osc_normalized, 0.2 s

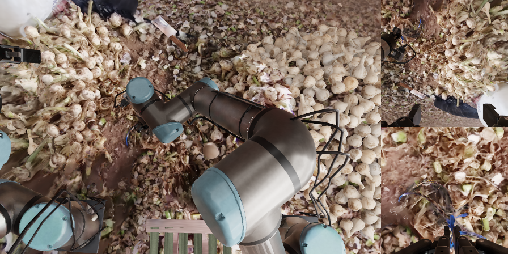R 371 151 121, 0 1 -100, 79 -62 0, 8. L 372 401 568, 46 -2 -89, 2 100 -1, 88. Camera 41 -12 1162, 30 2 -95, 7 -100 0

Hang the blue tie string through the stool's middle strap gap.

[-0.082, -0.035, 0.278, 0.000, 0.000, 0.000, 1.00, 0.000, 0.000, 0.000, 0.000, 0.000, 0.000, -1.00]
